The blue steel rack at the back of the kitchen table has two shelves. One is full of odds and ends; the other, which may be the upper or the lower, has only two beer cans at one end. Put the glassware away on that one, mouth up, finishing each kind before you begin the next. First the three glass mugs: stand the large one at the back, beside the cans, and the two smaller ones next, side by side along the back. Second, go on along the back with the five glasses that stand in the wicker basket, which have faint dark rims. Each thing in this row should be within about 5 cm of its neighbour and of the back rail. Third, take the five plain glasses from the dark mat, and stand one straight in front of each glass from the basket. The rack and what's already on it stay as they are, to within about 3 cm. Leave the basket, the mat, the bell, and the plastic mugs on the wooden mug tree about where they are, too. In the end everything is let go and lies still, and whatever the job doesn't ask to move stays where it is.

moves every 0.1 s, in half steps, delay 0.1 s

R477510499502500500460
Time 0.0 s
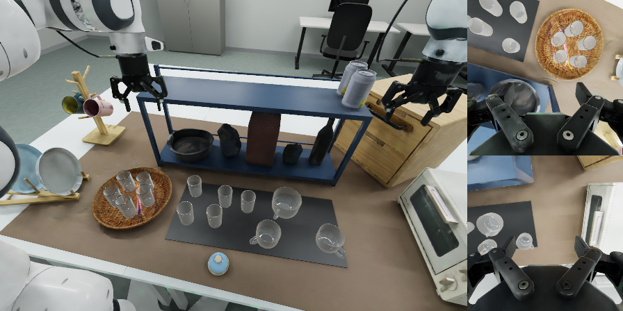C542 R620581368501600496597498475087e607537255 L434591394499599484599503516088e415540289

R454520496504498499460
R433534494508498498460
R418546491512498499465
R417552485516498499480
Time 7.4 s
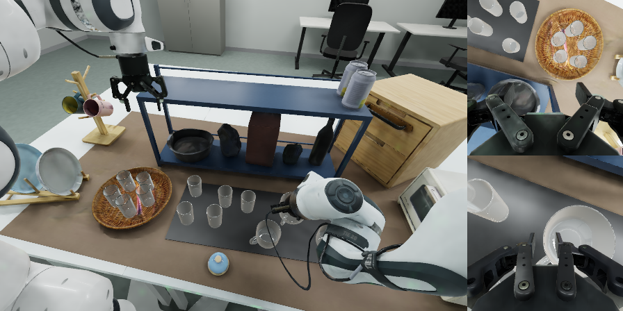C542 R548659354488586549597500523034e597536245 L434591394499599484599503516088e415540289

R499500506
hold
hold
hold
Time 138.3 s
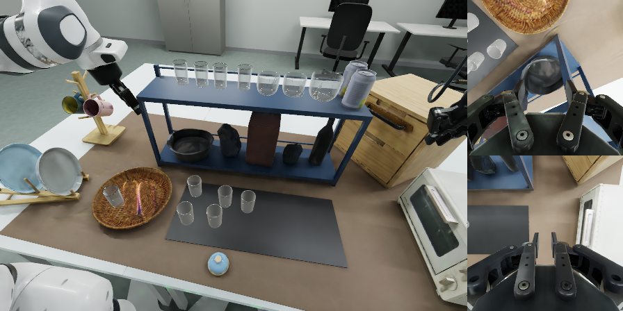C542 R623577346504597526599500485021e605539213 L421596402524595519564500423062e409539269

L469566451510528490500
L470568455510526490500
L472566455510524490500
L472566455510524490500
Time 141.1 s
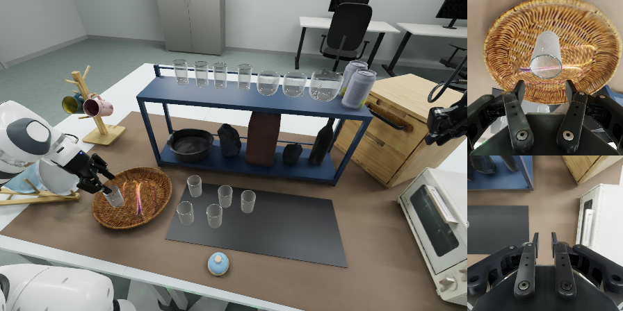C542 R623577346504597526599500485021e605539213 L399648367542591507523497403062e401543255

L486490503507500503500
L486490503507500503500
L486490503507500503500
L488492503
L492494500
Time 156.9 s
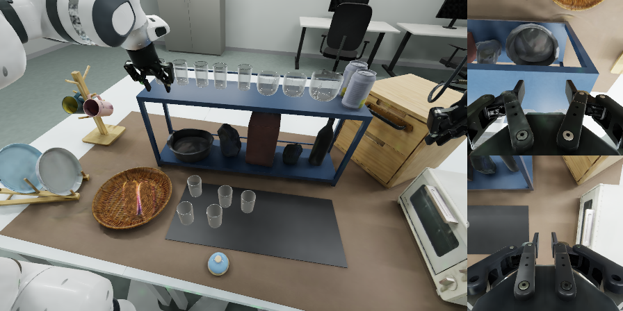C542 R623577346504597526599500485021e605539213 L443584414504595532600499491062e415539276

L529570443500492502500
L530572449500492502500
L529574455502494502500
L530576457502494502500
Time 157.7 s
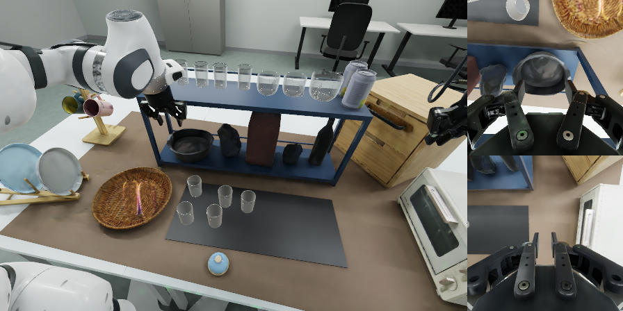C542 R623577346504597526599500485021e605539213 L452609400503596529600499492062e414539266

L529572465500498502500
L529572465498500502500
L529572465
L530572467498500500500
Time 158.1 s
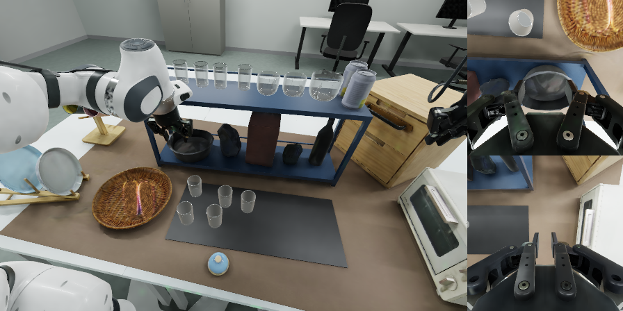C542 R623577346504597526599500485021e605539213 L456622394502596527600500491062e415539265

L530572467
L532572469498500500500
L536568470
L539562473498500498500
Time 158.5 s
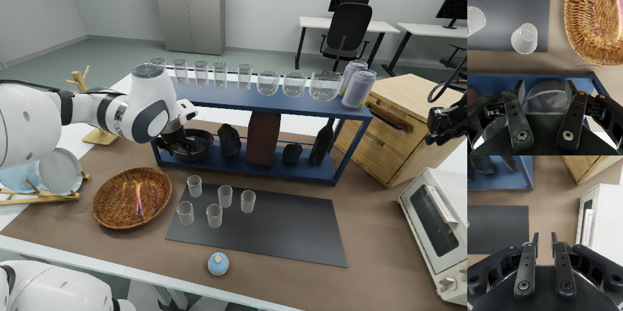C542 R623577346504597526599500485021e605539213 L459634389502597526599501489062e415539265

L535548482
L534538489
L533530493
L534526497
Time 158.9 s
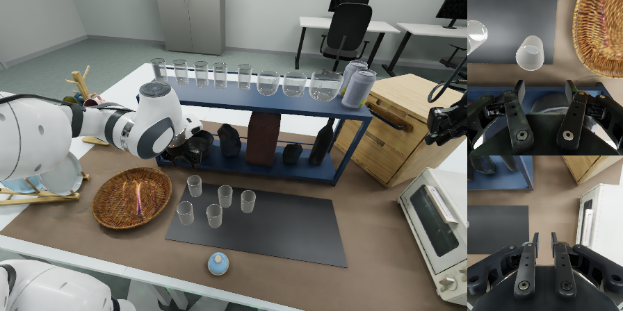C542 R623577346504597526599500485021e605539213 L462642384502597525599501487062e415539266

L532522497
L527514502
L525510503498496498500
L526508505
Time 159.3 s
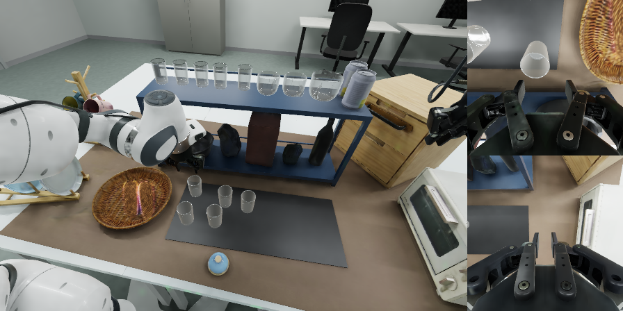C542 R623577346504597526599500485021e605539213 L464645383502597524599501487062e416539266

L528508504
L529510502
L527510502
L524506505
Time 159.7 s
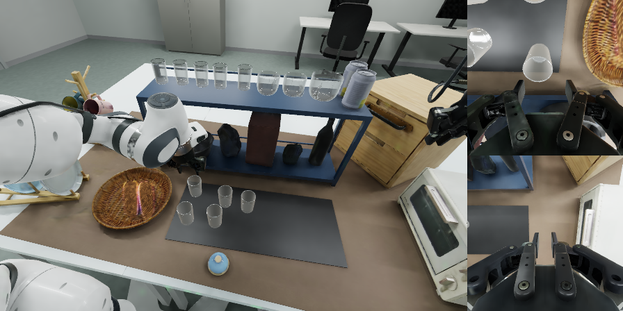C542 R623577346504597526599500485021e605539213 L465647382502597524599501487062e416539267

L520500508
L519498510
L519496510
L519496510
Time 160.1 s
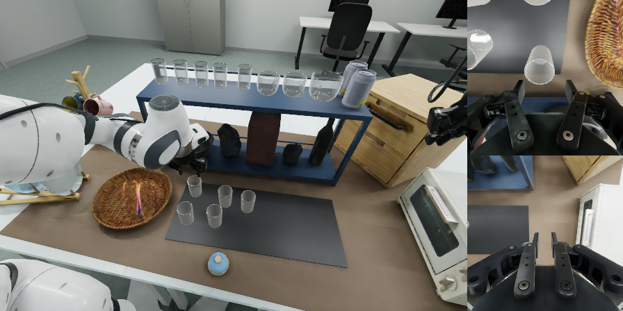C542 R623577346504597526599500485021e605539213 L466648382502597524599501488062e417539268

L516496509
L512494510
L508494510
L504496507
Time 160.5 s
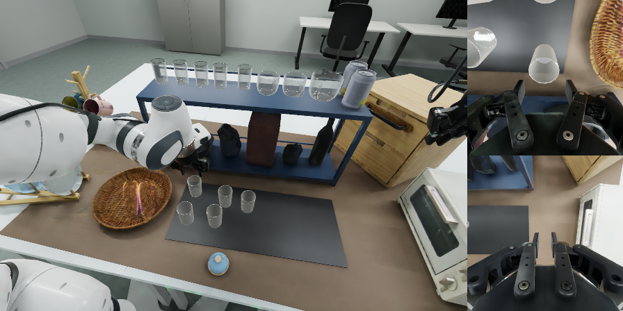C542 R623577346504597526599500485021e605539213 L468647382503597524599500489062e417539269

L499498504
hold
L496500499
L494500499
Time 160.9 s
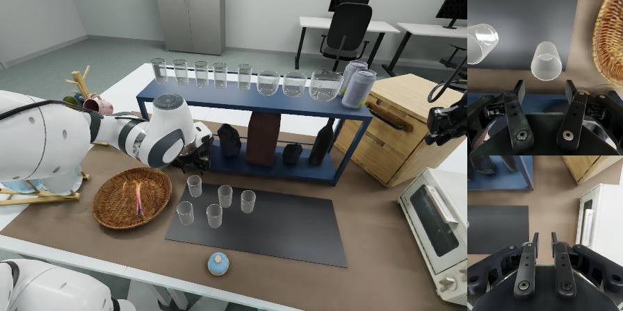C542 R623577346504597526599500485021e605539213 L469647383503597524599499489062e417539270

L493500497
L493500497
L493500497
L493500497
L495500497
L495498497
L498498498
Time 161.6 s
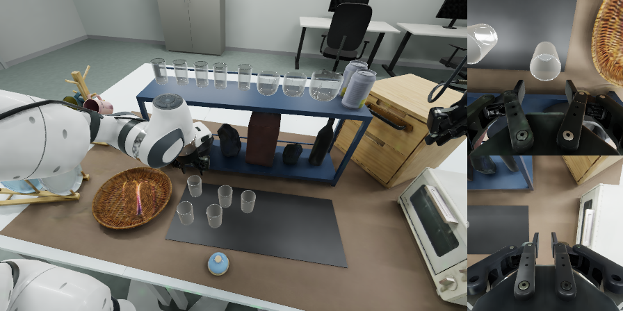C542 R623577346504597526599500485021e605539213 L468647383503597524599500489062e417539270

hold
hold
hold
L500510498500502500510
L500524498500502500510
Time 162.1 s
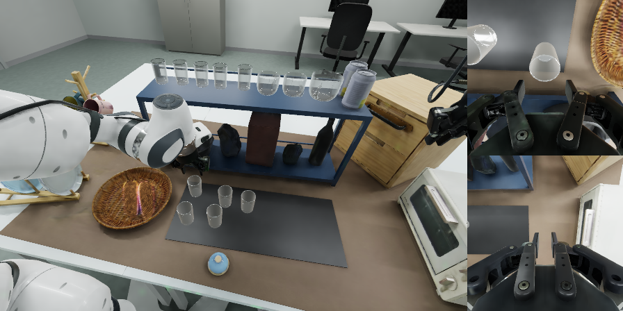C542 R623577346504597526599500485021e605539213 L468648383503597524599500489067e417539270

L500544498500502500510
L500560498
L502556502
L505556505
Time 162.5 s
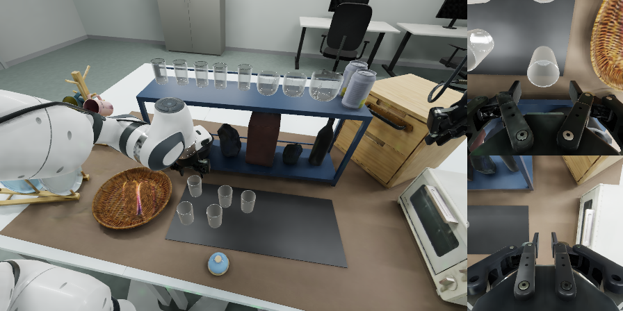C542 R623577346504597526599500485021e605539213 L467652382501598522599501488072e418539272

L506550507
L506544507505498497500
L507540505505498497500
L507536505505498497500
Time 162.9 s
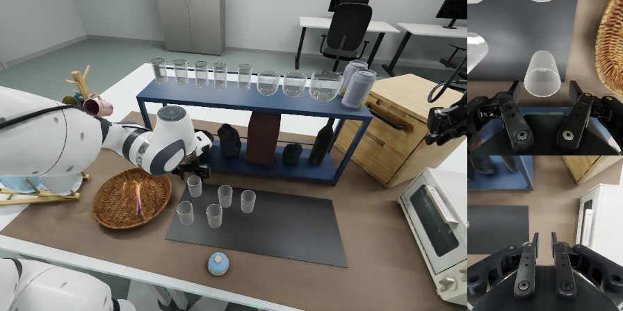C542 R623577346504597526599500485021e605539213 L467657382501598522599502488072e419539275

L507534503505498495500
L507528503505498495500
L505528503505498495500
L505528503
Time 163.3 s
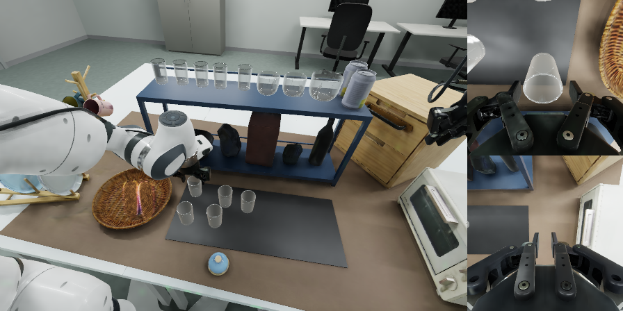C542 R623577346504597526599500485021e605539213 L467661382501597522599502488072e419539278

L505524503
L507520503
L507516503
L507512503
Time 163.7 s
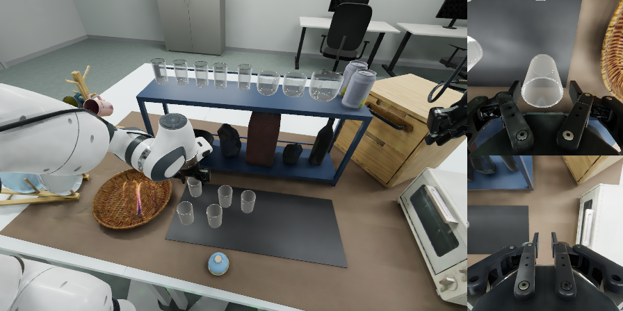C542 R623577346504597526599500485021e605539213 L467662383501597522599502488072e420539279

L507512503
L505510503
L504510501
L502508502
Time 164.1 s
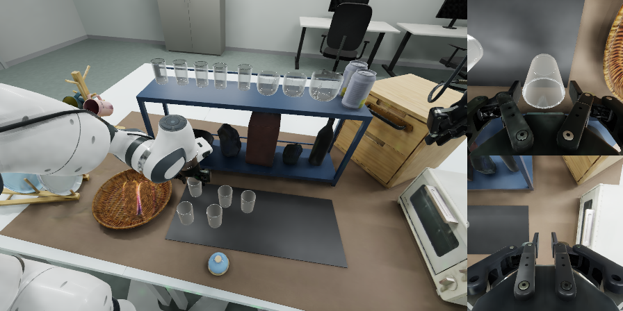C542 R623577346504597526599500485021e605539213 L468663383503597524599500489072e420539279

L502504502
hold
hold
hold
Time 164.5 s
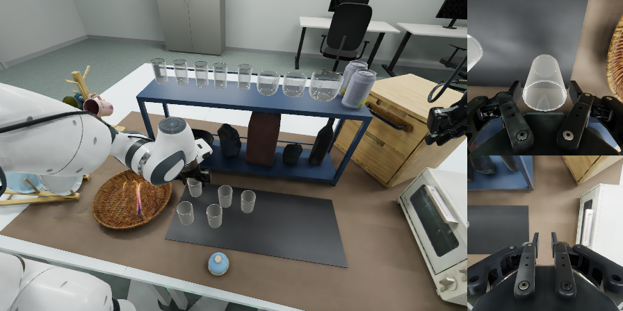C542 R623577346504597526599500485021e605539213 L468664383503597524599500489072e420539280

hold
L500498500500500500460
L500498500500500500460
L500498500500500500460
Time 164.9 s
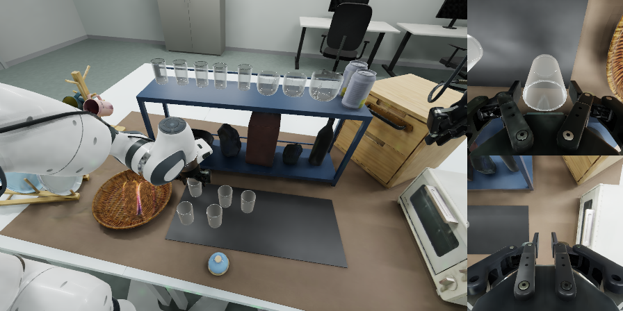C542 R623577346504597526599500485021e605539213 L468664383503597524599500489057e420539280

L500498500500500500460
L500498500500500500460
L500498500500500500460
L500498500500500500460
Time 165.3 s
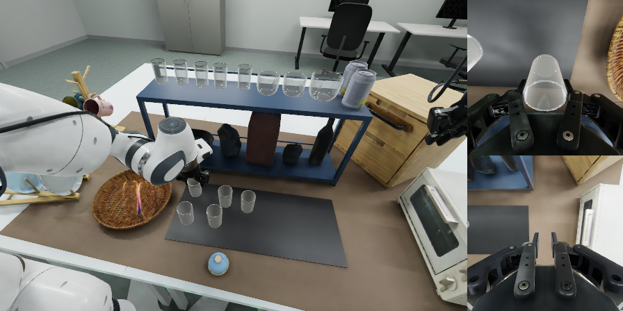C542 R623577346504597526599500485021e605539213 L468664383503597524599500489054e420539279

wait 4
L500482500
L500466500
L500440500
L497420497
L499432494
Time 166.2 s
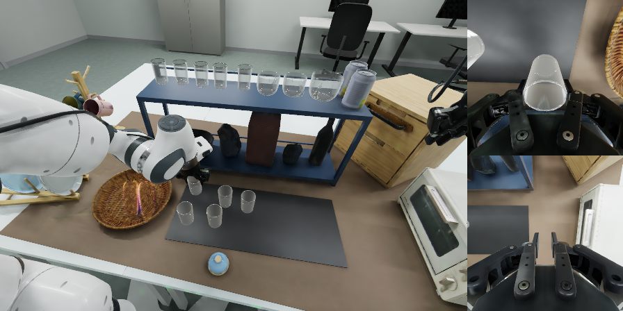C542 R623577346504597526599500485021e605539213 L468659384503597526599500490054e419539277

L500450490
L501474487494504501490
L503490485492504500490
L505494487492506500490
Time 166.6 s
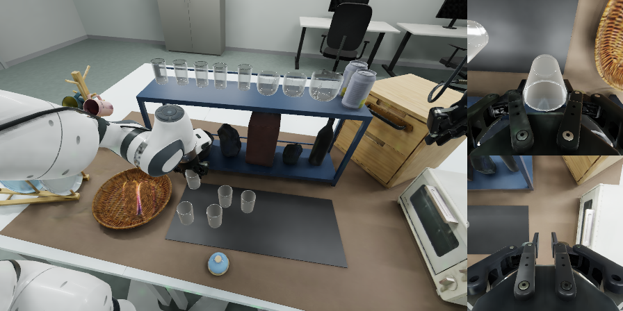C542 R623577346504597526599500485021e605539213 L467654384502596527600501491054e419539273

L508494488494506499490
L507494492496504499490
L503494495
L502496498
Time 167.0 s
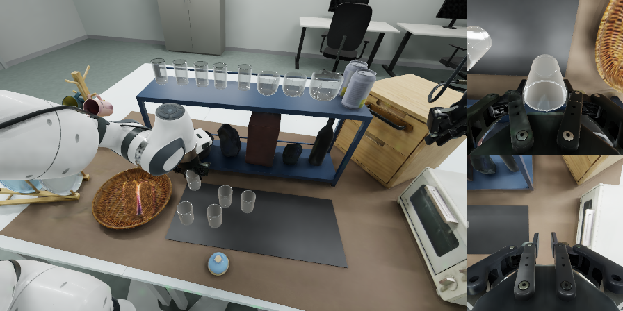C542 R623577346504597526599500485021e605539213 L468653383502597524599500489054e418539273

hold
hold
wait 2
L489482506
L478464513
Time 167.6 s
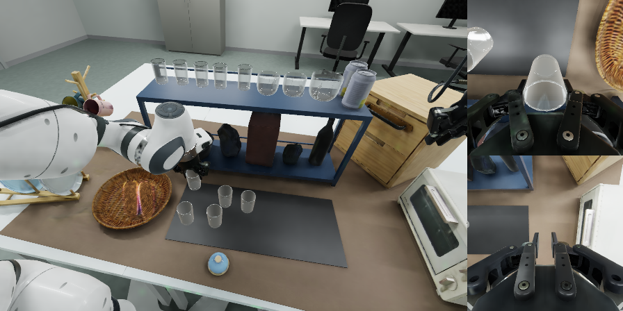C542 R623577346504597526599500485021e605539213 L468653383503597524599500489054e418539272

L466430522
L457404528
L454378532
L452364535
